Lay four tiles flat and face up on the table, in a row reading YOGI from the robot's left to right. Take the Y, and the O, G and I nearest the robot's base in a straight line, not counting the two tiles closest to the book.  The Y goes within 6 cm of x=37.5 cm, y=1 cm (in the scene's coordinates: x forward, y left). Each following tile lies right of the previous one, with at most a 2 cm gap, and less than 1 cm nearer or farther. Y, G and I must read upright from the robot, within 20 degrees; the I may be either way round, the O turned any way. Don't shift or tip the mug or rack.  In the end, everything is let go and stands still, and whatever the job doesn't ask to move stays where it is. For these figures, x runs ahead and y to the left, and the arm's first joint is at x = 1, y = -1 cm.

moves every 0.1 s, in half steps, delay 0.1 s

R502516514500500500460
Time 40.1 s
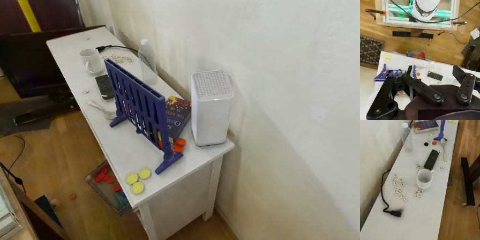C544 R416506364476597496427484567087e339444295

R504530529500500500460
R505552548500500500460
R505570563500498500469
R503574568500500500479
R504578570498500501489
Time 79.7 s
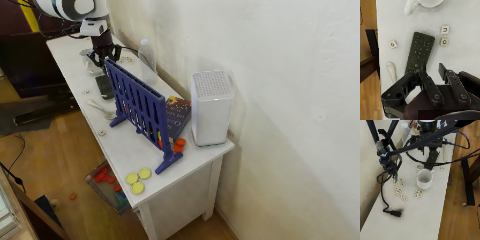C544 R421623451497600496576504565033e385473383

R492504567492512491500
R493504555492510491500
R492504547492508491500
R491502541492508492500
R490502537492506492500
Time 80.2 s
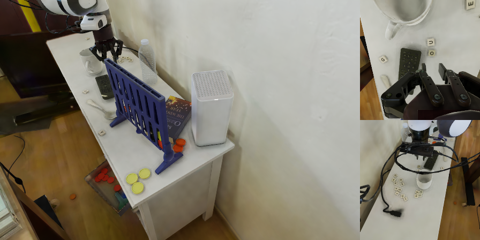C544 R421624463503600494581501558033e380479389

R488500529493504494500
R487504521494502496500
R487508516494502496500
R488510512494502496500
R489512509495500498500
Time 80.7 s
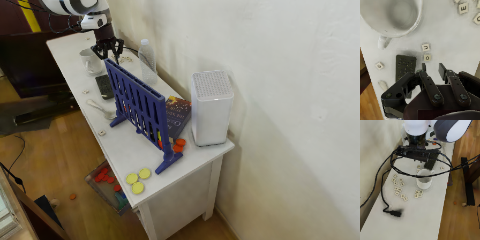C544 R422625466505600493583499556033e379482391

R485514506
R486510504
R486506504
R485500506
R485496506
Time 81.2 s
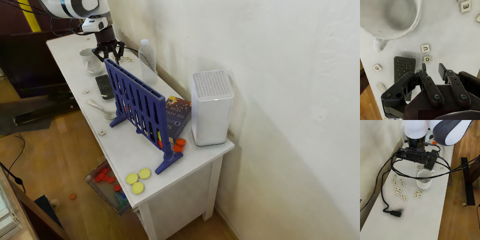C544 R422628466505600493583500556033e378484392

R485494506
R485496506
R485496504
R485496504
R485496504
R485496504
R485496504
R486496504
R490498502
R494498501
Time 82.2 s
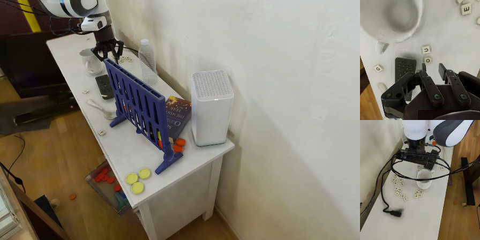C544 R420627467506599492583500556033e377484392

hold
hold
hold
hold
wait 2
R499514498
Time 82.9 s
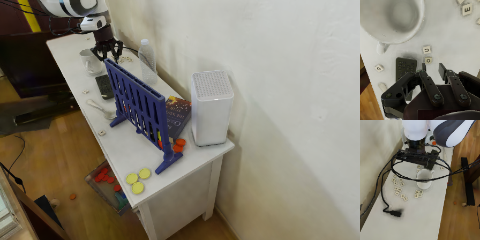C544 R420627467506599491583500556033e377485393

R501526497
R503536497
R504538498
R503530503
R505526507
R505522511
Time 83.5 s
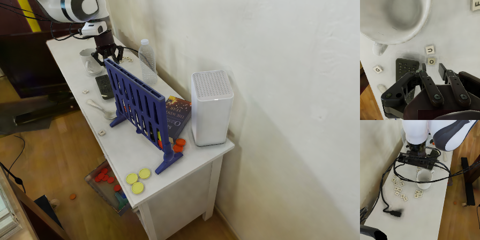C544 R420632465506599489583502556033e377488394

R505518511
R506520508506500499500
R506522508506500499500
R506522508506502499500
R506520508
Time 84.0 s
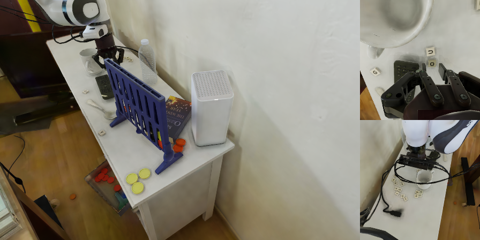C544 R420635465506599489583501556033e377490395

R506514508
R504510509
R504506509
R504504509505500502500
R503504507
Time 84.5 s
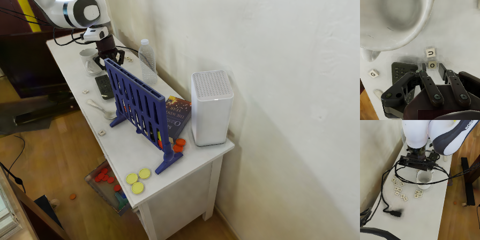C544 R421637465506599489583501556033e377491395

R503504507
R502504506
R502504506
R502504506
R502504506
R502504506
R502504506
R502504506
R499504503
R497502503
R494500502
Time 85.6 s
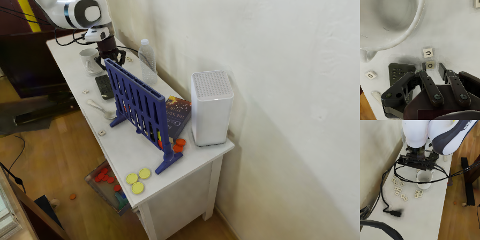C544 R422637465506599490583500555033e378492395

R494500502
R494500502
R494500502
R494500502
R496500502
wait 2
R500502500
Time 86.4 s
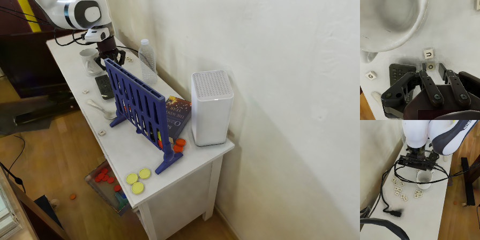C544 R421637466506599491583500556033e378492395

R499504498
R499508498
R499512498
R499512498
R499512498
R500510500
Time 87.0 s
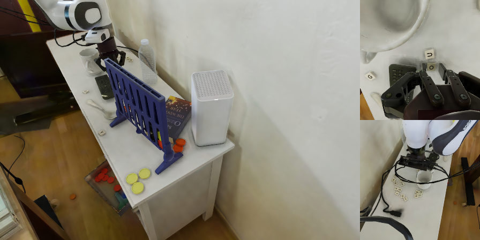C544 R421639465505599491583501556033e379492395

R501506502
R501504502
hold
hold
R501502502500500500466
R501502502500500500466
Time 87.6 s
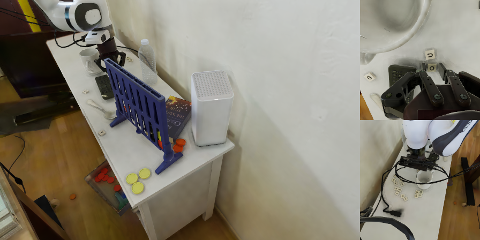C544 R421639465505599491583501556032e379493396

R501502502500500500469
R500502500500500500479
R500502500499500498482
R500502500499500498482
R500502500499500498482
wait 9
R503502497
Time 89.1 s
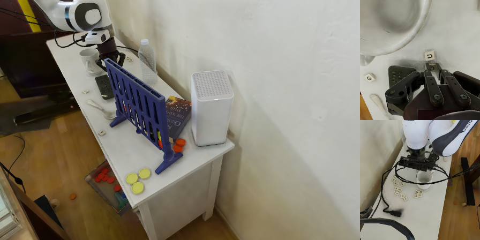C544 R421639466505599491582500557017e379493396

R503502497
R503502497
R503502497
R503502497
R502482490
R499462483
R496428465
R489392450
